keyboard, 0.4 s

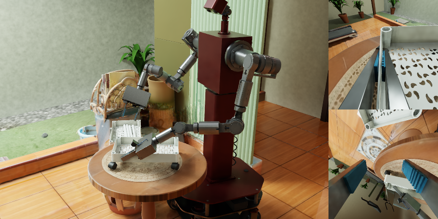R -197 724 1867, -33 84 -43, 94 29 -17, 66. L -187 785 1488, -86 51 -1, 1 3 100, 4. Camera 847, 0 34 94, 100 0 0

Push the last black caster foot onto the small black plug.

R> x1 L> a1 f2 x4
